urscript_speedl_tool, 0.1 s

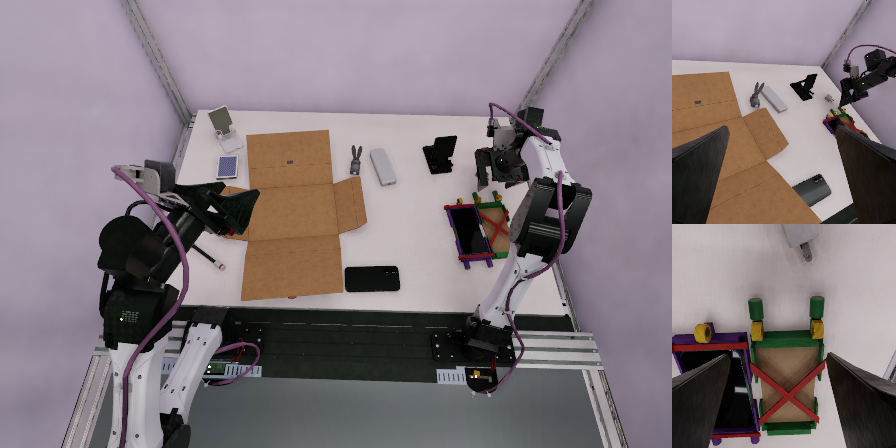R 454 846 612, -1 93 36, 100 -2 10, 78. L -177 522 367, 45 -7 89, 82 -37 -44, 87. Camera 930, 0 87 49, 100 0 0

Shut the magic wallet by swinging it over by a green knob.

speedl(in_tool([0.022, 0.052, 0.040, 0.03, -0.05, 0.01]), a=5) # right
rq_move(29) # right
speedl(in_tool([0.000, 0.000, 0.000, 0.00, 0.00, 0.00]), a=5) # left
rq_move(0) # left
